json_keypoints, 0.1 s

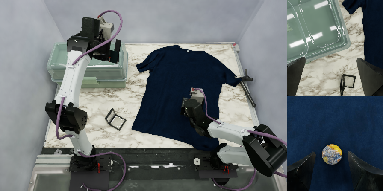R 284 -202 47, 86 -7 -51, -7 -100 0, 59. L 431 204 285, 62 -25 -74, -34 -94 4, 91. Camera -155 38 961, 49 0 -87, -1 -100 -1
{"right": {"points": [180.5, -194.2, 108.0, 286.6, -162.5, 47.1, 280.7, -241.6, 47.3]}, "left": {"points": [356.8, 234.9, 374.7, 412.3, 152.0, 287.8, 449.7, 256.9, 283.1]}}

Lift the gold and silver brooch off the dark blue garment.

{"right": {"points": [177.4, -193.7, 100.4, 283.2, -161.5, 39.2, 277.6, -240.8, 39.3]}, "left": {"points": [356.8, 234.9, 374.7, 412.3, 152.0, 287.8, 449.7, 256.9, 283.2]}}
